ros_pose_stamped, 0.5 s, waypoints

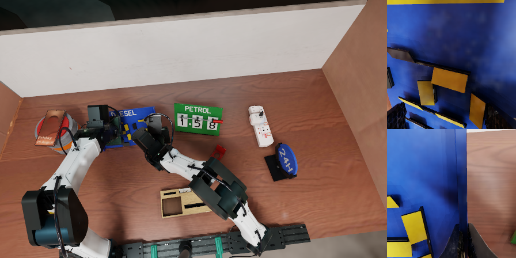R 465 77 101, 87 3 -50, 3 -100 0, 5. L 461 235 116, 55 0 -84, 84 0 55, 61. Camera 49 -50 878, 45 -3 -89, -10 -99 -2
right_pose: {position: {x: 0.4652, y: 0.0767, z: 0.1014}, orientation: {x: -0.865, y: -0.015, z: -0.502, w: 0.009}}
right_gripper: {position: 0.0053}
left_pose: {position: {x: 0.4608, y: 0.2347, z: 0.1158}, orientation: {x: 0.678, y: 0.677, z: 0.201, w: 0.204}}
left_gripper: {position: 0.0612}

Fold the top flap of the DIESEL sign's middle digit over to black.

right_pose: {position: {x: 0.4653, y: 0.0766, z: 0.1014}, orientation: {x: -0.865, y: -0.014, z: -0.502, w: 0.009}}
right_gripper: {position: 0.0018}
left_pose: {position: {x: 0.4578, y: 0.2348, z: 0.1157}, orientation: {x: 0.679, y: 0.677, z: 0.199, w: 0.203}}
left_gripper: {position: 0.0606}
